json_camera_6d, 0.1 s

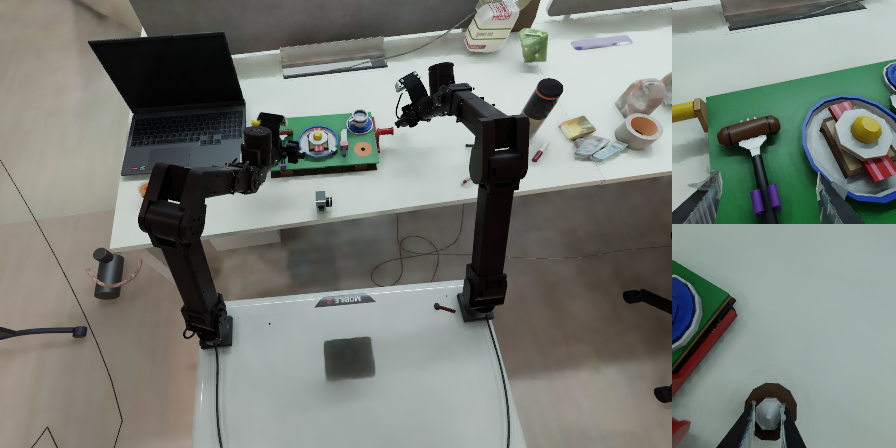R 207 -317 1078, -35 -9 93, 82 -51 26, 16. L -151 -229 1021, 20 -53 82, 98 18 -12, 61. Camera 886, -2 -46 -89
{"right": {"position": [0.207, -0.317, 1.078], "rotation": [-0.450, -0.855, -0.258, 0.820, -0.510, 0.260], "gripper": 0.016}, "left": {"position": [-0.151, -0.229, 1.021], "rotation": [0.084, -0.829, -0.552, 0.976, 0.182, -0.124], "gripper": 0.061}}

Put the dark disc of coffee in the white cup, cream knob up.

{"right": {"position": [0.174, -0.329, 1.057], "rotation": [-0.428, -0.860, -0.278, 0.833, -0.494, 0.247], "gripper": 0.000}, "left": {"position": [-0.188, -0.224, 1.009], "rotation": [0.003, -0.820, -0.573, 0.995, 0.060, -0.082], "gripper": 0.066}}
